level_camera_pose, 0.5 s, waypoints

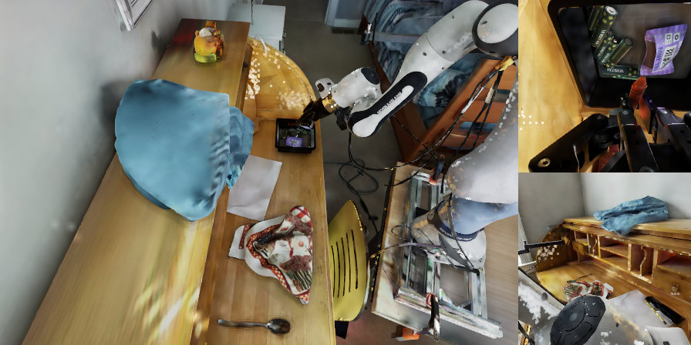R 166 787 784, -53 82 22, -19 14 -97, 10. Camera 887, 0 83 56, 100 0 0
R541697446447582522481514403010

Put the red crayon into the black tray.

R539712447446582519483511402000
